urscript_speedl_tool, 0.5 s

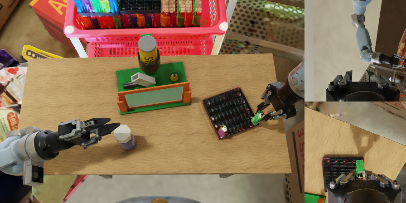R 261 766 231, -20 98 -8, 35 -1 -94, 21. L -114 598 168, 89 -43 16, 44 89 -7, 33. Camera 1364, -4 94 34, 100 4 0

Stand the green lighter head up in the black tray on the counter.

speedl(in_tool([0.007, 0.000, 0.008, 0.00, 0.00, 0.00]), a=5) # right
rq_move(255) # right
speedl(in_tool([0.000, 0.000, 0.000, 0.00, 0.00, 0.00]), a=5) # left
rq_move(170) # left
